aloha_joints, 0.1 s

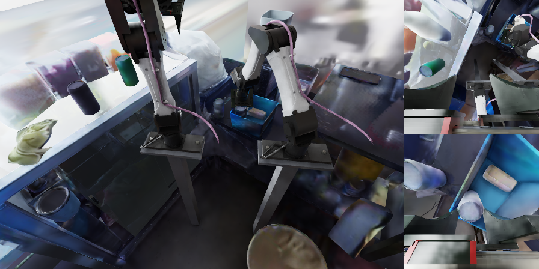R joints 27 138 66 9 12 21, 392 -36 120, 48 1 -88, 5 -100 2, 62. L joints 11 86 110 -88 4 10, 271 251 578, 45 0 -89, -1 -100 -1, 87. Camera -423 -3 818, 65 16 -74, 16 -98 -7
[0.185, 1.500, 1.927, -1.544, 0.075, 0.172, 1.00, 0.472, 2.413, 1.154, 0.150, 0.210, 0.362, 0.71]

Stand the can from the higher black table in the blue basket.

[0.185, 1.500, 1.927, -1.544, 0.075, 0.172, 1.00, 0.473, 2.462, 1.185, 0.149, 0.220, 0.372, 0.24]
